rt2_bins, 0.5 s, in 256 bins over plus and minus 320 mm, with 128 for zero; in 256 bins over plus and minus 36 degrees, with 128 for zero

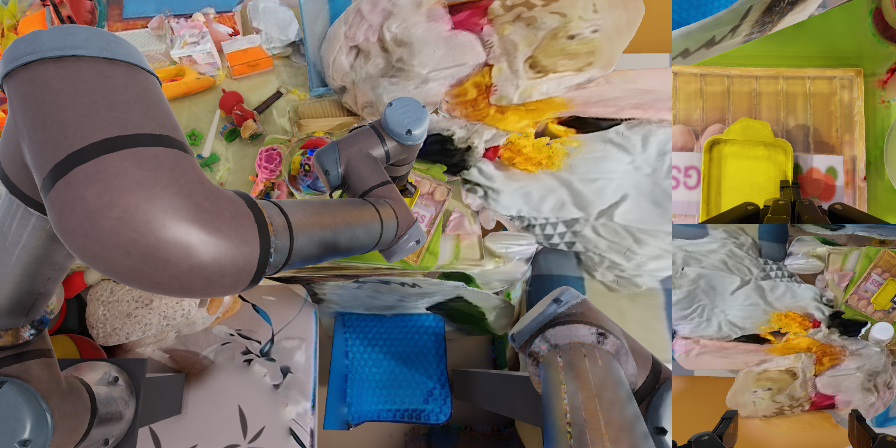R 376 -478 634, 49 -2 -87, -1 100 -2, 87. L 439 -104 87, 0 0 -100, 45 89 0, 2. Camera 80 4 958, 31 0 -95, 0 -100 0

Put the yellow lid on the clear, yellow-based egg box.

0 128 128 128 128 128 128 0 128 128 128 128 128 128 249
